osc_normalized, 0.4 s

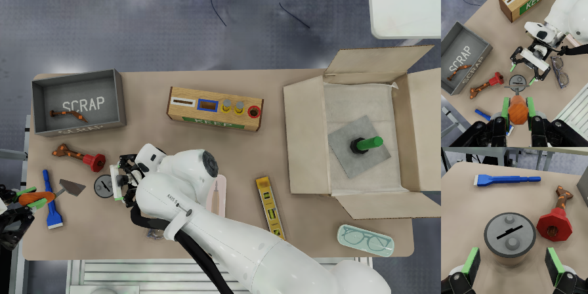R 431 323 48, -15 87 -47, 98 18 0, 87. L 405 365 352, 32 -29 -90, -69 -73 -1, 25. Camera 445 -2 904, 11 1 -99, 1 -100 -1

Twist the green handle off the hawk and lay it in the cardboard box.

[0.042, -0.255, 0.124, -0.005, -0.002, -0.030, -0.15, 0.065, -0.071, 0.267, -0.003, 0.002, 0.109, 1.00]
